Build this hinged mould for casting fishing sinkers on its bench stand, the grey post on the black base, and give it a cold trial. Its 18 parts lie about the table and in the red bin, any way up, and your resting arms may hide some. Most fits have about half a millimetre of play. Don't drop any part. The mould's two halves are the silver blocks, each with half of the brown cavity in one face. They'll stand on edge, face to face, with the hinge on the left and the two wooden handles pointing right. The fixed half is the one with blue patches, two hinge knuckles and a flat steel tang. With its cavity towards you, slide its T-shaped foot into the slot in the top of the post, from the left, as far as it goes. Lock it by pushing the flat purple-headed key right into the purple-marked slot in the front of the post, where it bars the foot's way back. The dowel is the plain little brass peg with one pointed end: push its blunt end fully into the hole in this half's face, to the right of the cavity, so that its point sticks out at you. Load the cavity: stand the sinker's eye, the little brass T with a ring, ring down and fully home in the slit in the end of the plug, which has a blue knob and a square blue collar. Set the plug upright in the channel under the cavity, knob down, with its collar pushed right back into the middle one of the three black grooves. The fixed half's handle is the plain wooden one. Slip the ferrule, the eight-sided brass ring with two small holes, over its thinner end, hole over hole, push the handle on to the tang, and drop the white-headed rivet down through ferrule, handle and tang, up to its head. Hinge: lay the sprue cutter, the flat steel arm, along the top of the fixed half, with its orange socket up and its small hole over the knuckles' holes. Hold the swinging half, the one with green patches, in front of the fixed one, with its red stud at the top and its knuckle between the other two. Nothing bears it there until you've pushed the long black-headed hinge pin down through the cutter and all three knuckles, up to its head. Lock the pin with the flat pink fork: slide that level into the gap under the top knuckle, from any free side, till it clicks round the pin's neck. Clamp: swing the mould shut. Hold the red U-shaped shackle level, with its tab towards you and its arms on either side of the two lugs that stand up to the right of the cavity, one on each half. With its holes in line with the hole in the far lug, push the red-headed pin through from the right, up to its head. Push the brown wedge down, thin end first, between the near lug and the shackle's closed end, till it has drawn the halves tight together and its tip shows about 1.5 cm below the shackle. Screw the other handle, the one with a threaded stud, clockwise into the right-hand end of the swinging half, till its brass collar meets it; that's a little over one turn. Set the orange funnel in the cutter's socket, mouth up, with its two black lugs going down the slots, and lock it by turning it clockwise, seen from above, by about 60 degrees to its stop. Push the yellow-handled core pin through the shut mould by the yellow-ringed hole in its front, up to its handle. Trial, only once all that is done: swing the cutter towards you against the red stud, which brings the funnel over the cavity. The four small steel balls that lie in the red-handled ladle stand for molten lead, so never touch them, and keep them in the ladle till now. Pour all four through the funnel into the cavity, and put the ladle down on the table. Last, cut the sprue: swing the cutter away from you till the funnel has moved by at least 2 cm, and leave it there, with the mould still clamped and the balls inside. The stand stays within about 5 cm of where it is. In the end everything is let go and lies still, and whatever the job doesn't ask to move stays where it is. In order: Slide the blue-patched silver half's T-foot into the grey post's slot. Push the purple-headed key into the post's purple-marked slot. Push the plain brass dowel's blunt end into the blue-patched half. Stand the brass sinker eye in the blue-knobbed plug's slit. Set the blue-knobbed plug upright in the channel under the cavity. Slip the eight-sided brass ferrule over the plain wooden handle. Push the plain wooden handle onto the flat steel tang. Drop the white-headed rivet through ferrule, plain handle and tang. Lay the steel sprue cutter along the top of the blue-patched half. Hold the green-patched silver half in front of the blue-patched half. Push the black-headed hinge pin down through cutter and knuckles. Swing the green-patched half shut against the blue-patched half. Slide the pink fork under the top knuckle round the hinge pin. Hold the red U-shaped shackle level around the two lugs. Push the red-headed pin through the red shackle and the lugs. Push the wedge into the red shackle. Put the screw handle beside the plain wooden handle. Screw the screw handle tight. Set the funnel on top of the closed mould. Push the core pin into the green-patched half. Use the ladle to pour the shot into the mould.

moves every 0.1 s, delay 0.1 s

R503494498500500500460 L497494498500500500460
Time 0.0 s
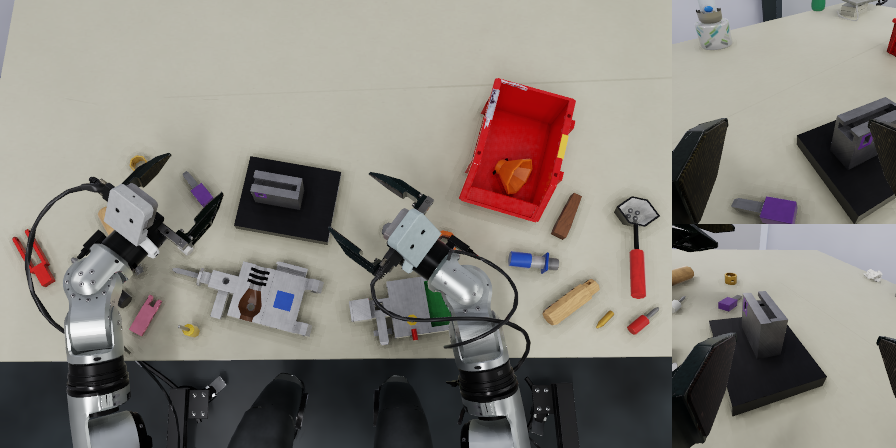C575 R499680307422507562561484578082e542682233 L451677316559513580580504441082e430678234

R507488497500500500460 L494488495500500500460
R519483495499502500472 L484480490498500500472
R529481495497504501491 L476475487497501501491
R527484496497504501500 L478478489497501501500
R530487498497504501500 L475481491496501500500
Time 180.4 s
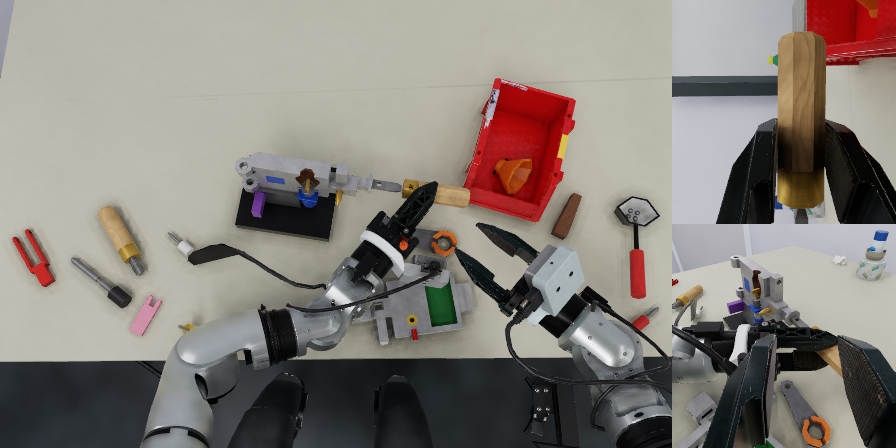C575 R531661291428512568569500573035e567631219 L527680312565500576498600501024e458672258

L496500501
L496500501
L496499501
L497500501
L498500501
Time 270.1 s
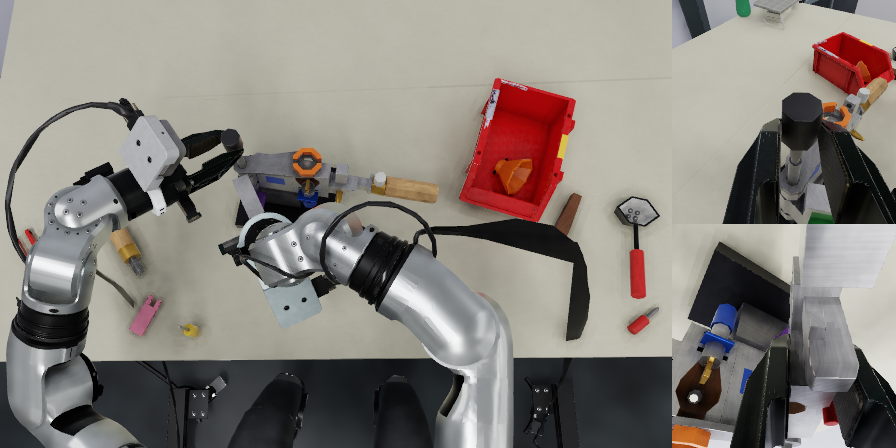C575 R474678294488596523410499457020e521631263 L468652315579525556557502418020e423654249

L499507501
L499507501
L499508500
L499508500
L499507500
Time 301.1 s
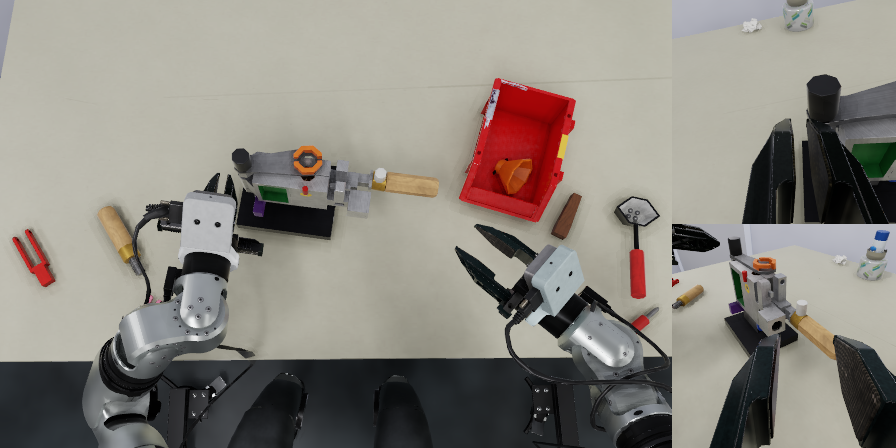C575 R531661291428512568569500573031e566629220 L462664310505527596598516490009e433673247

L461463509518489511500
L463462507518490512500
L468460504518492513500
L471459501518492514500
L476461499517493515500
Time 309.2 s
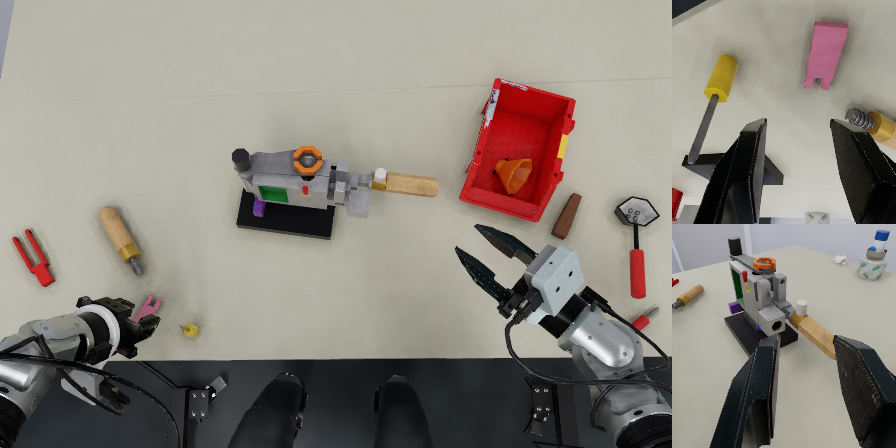C575 R531661291428512568569500573031e566629220 L433694273522593530410507543037e417624224

L487508489495501507500
L489507490495500505500
L490507491496500505500
L490507492497500505500
L489507492497501505500
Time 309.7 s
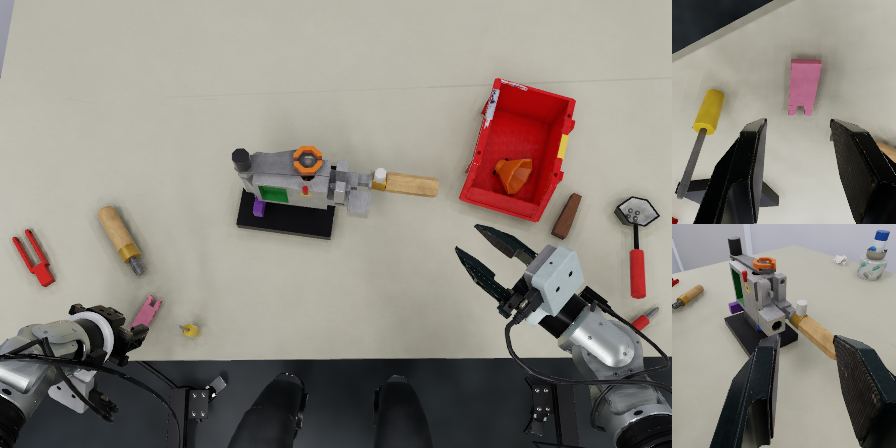C575 R531661291428512568569500573031e566629220 L429696270515595526411502545037e417624224

L491506492496500504500
L493504494497500503500
L496503495
L497503497
L497503497
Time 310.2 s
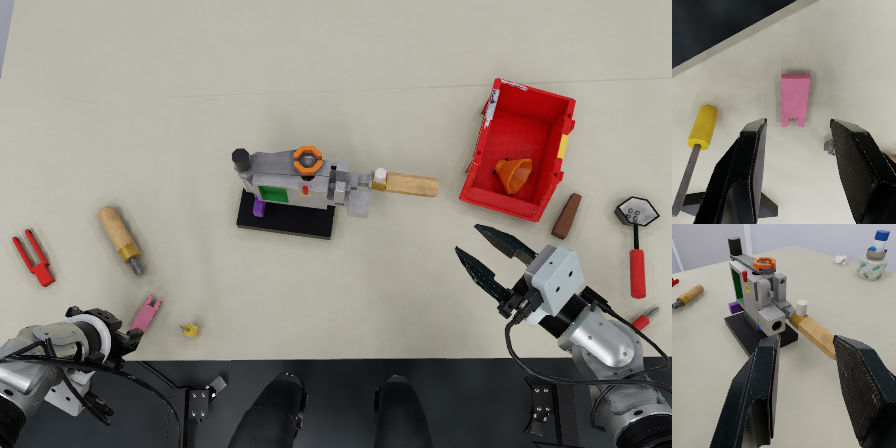C575 R531661291428512568569500573031e566629220 L427697269512596524411500546037e417624225

L497503497
L497503497
L498502498
L499501499
hold
hold
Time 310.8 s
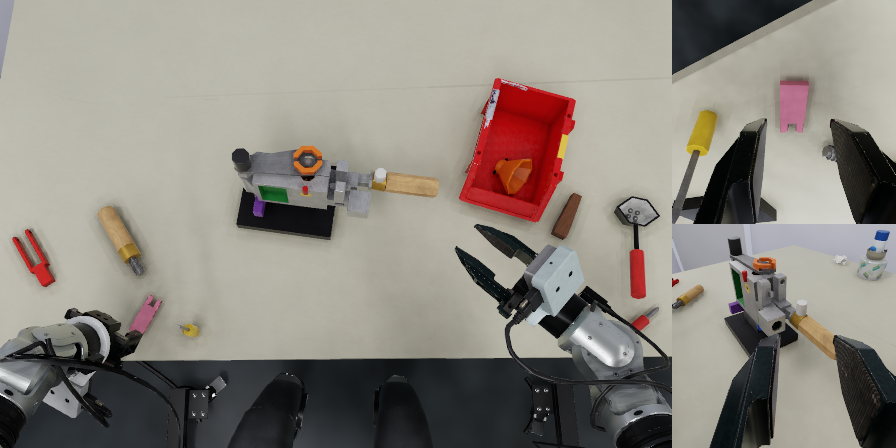C575 R531661291428512568569500573031e566629220 L427698268511597523411500546037e417624225

L501507501
L502513502
L502515502
L500511503
L499507503
L499506503
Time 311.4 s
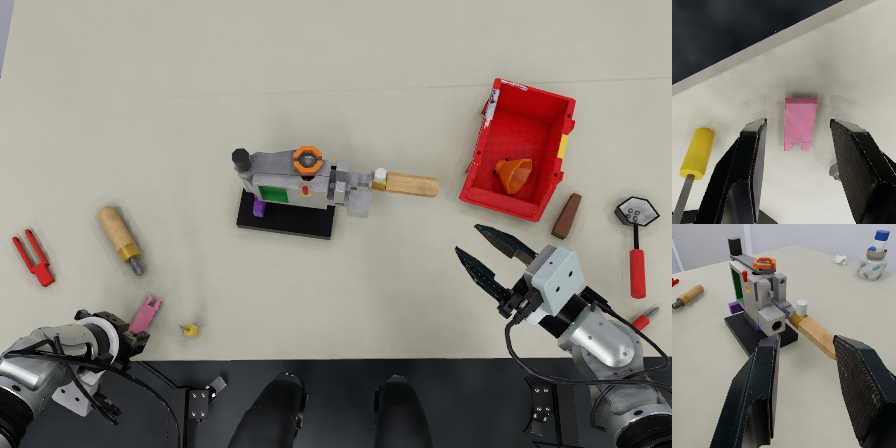C575 R531661291428512568569500573031e566629220 L428703268512597522411501545037e415629226

L500506503
L501507503
L501506503
L500505503
L500502503
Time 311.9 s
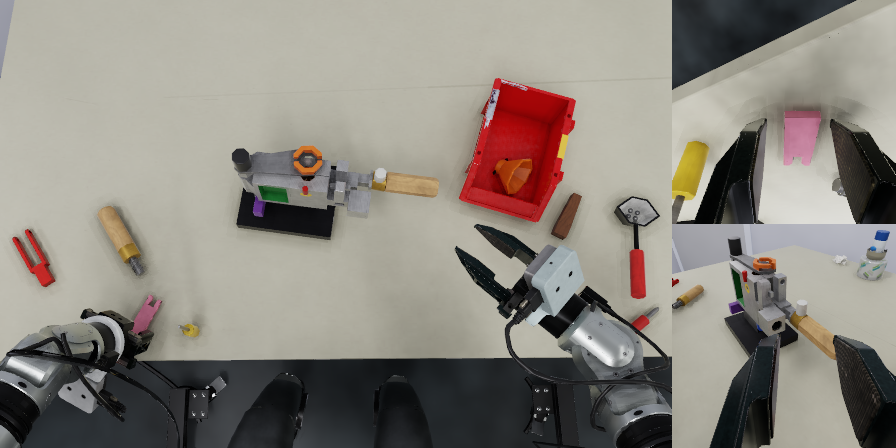C575 R531661291428512568569500573031e566629220 L428707269512597522411500545037e414632227

L500501502
hold
hold
L500494498
L499487496
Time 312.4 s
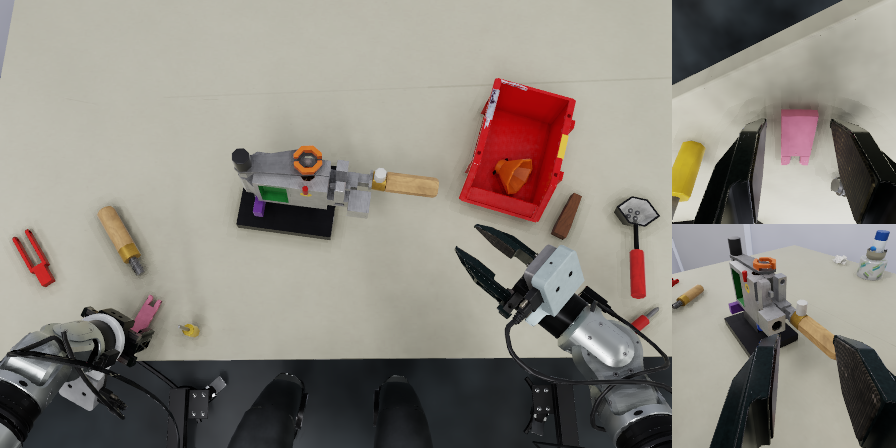C575 R531661291428512568569500573031e566629220 L428707270511597523411500545037e414632227

L500477495
L504471495
L505479496
L506490499
L506499500
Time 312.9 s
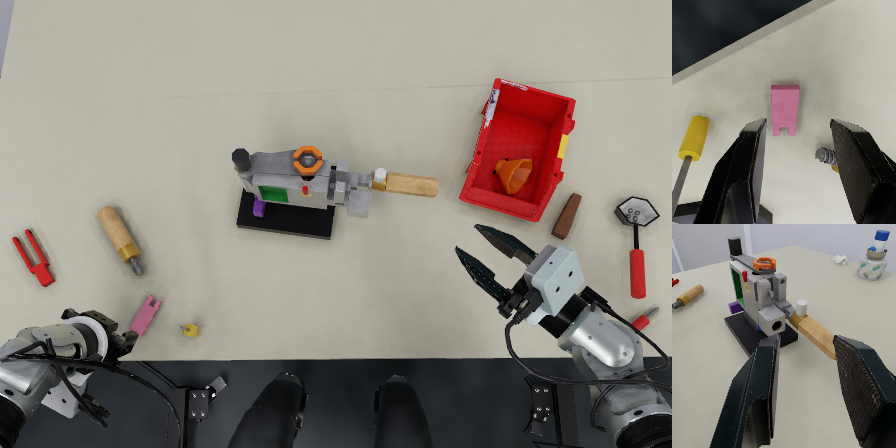C575 R531661291428512568569500573031e566629220 L426698268509597523411498545037e417624225

L503499501
L503499501
L503499501
L502499501
L502499500
hold
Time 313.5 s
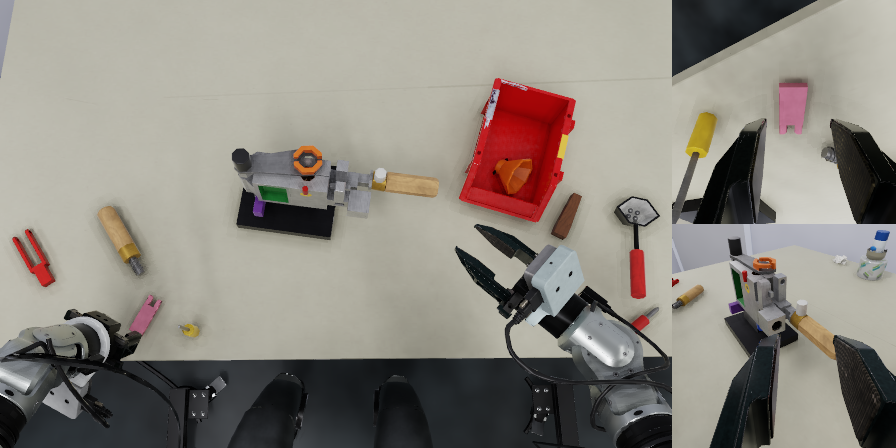C575 R531661291428512568569500573031e566629220 L427698268510597523411499545037e417624225

hold
hold
hold
L499507501
L500513502
L500516503
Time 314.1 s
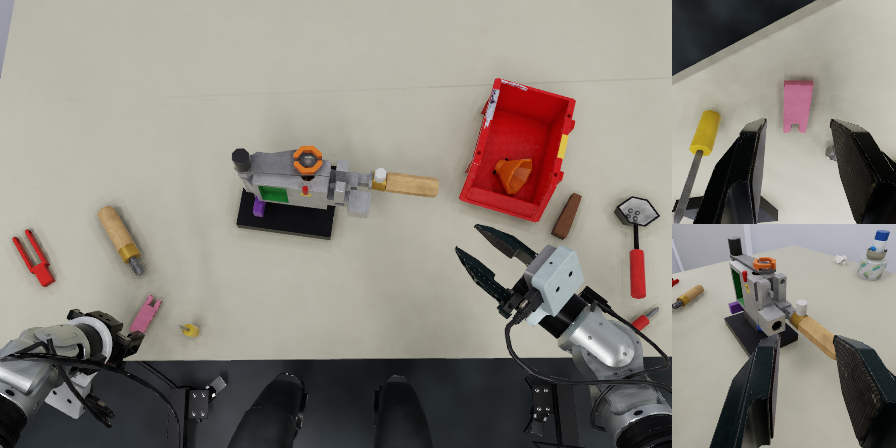C575 R531661291428512568569500573031e566629220 L428699268512597523411501545037e417624225

L498514503
L498509502
L497508501
L498508501
L499509502
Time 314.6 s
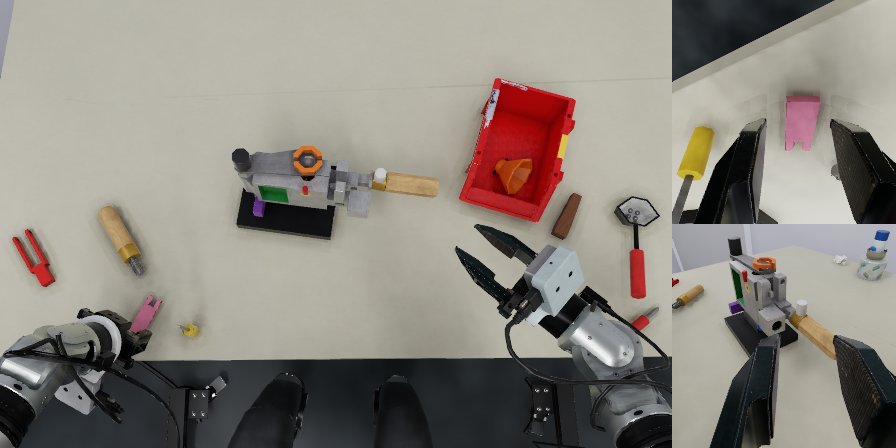C575 R531661291428512568569500573031e566629220 L428704269512597523411501545037e415630226

L499509502
L498508502
L498504502
L498502501
hold
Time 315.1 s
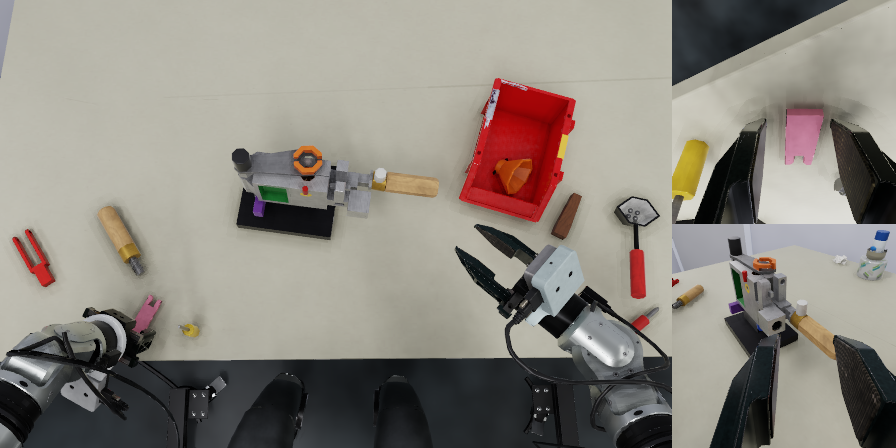C575 R531661291428512568569500573031e566629220 L428707270512597523411501545037e414633227

hold
L499501500500500501471
L499501500500500501471
L499501499499500500483
L500501499499500500490
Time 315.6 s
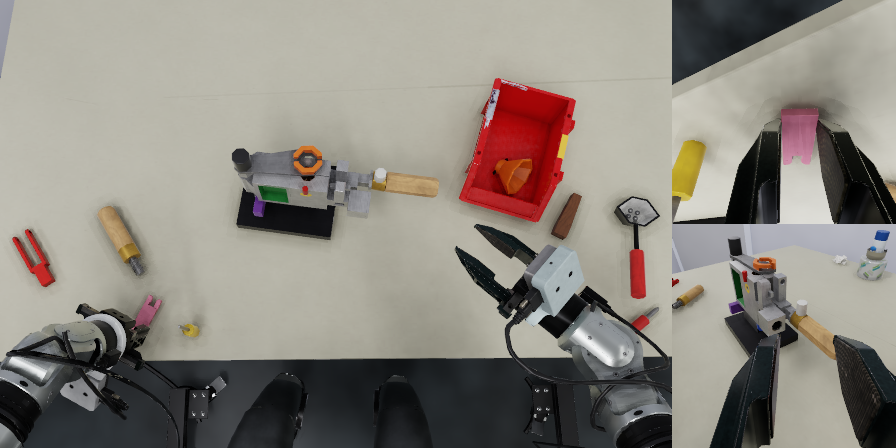C575 R531661291428512568569500573031e566629220 L428707270511597523411500545019e414633227

L500501499499500500490
L500500500500500500490
hold
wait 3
L500486504501496500490
L500470509503492499490
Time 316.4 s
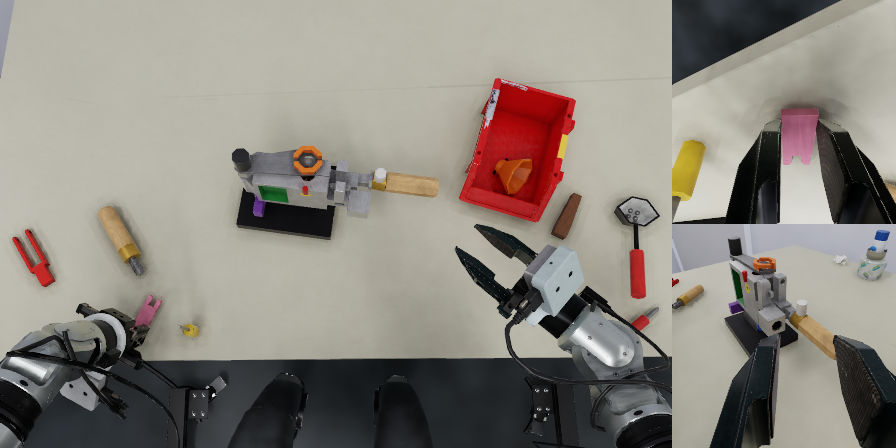C575 R531661291428512568569500573031e566629220 L428706270511597523411499545019e414633227

L505469518505486497490
L511477524506483495490
L519486524503484494490
L520486522500486495490
L527484520498492496490
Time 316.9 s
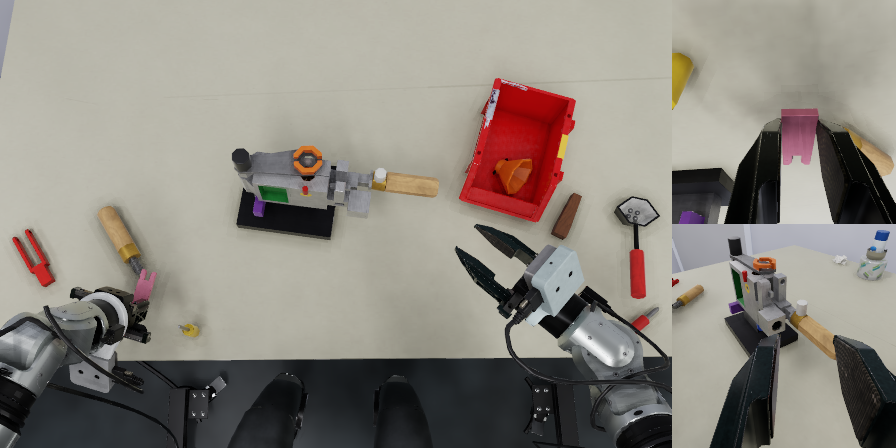C575 R531661291428512568569500573031e566629220 L430698277508595530404500528019e414633228

L529482517496496497490
L532481515495501498490
L532482512495503499490
L525486507495504499490
L525486509496503499490
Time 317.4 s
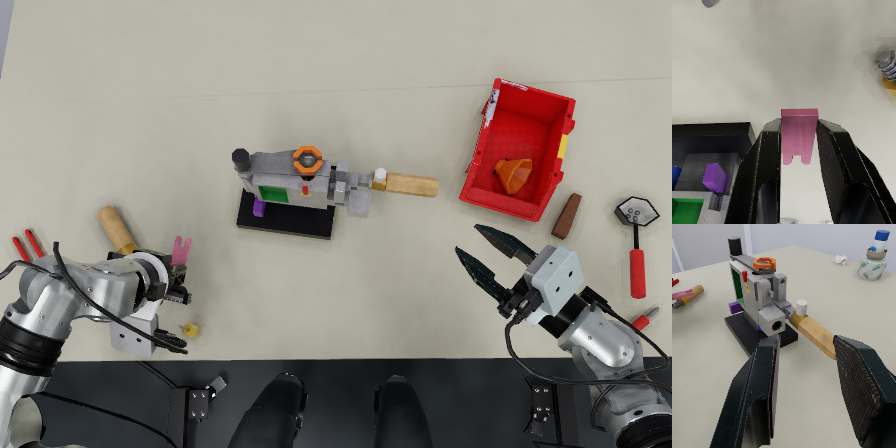C575 R531661291428512568569500573031e566629220 L445690287510596527403503524019e417643241

L527483513497502500490
L531481516
L527482515498498499490
L523484515498496499490
L521485514499495500490
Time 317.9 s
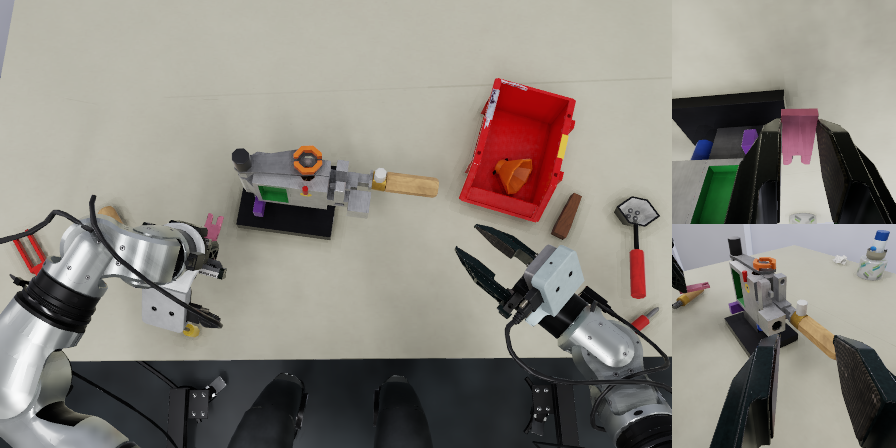C575 R531661291428512568569500573031e566629220 L455683293508597525403501526019e423641252

L517487512499496500490
L515488510500497499490
L511489508
L513485509501497500490
L516481512502496501490
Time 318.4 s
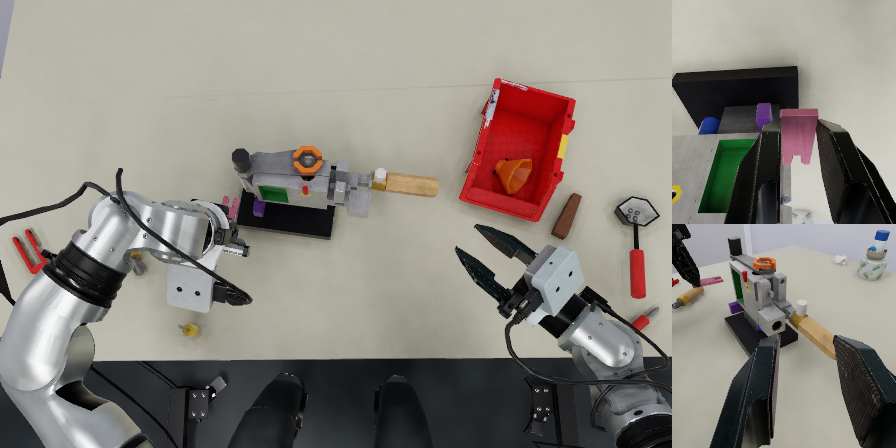C575 R531661291428512568569500573031e566629220 L460680297504597524402499521019e429638258

L514484509501497500490e512484507
L507491504e505488502
L503495500
L505496500
L506493501
